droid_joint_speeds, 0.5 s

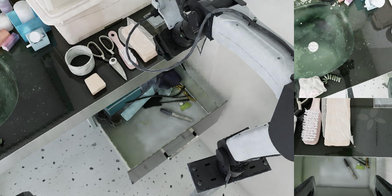R joints 9 77 63 -48 -7 -11, 319 -177 422, 44 20 -87, 38 -93 -2, 66. L joints 12 77 99 -84 5 11, 274 293 575, 49 1 -87, 0 -100 -1, 98. Camera -118 11 1023, 44 -13 -89, -28 -96 0

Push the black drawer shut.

[1.08, -0.24, -0.52, -0.09, 0.36, 1.01, 0.46, 0.00, 0.00, 0.00, 0.00, 0.00, 0.00, 0.00]
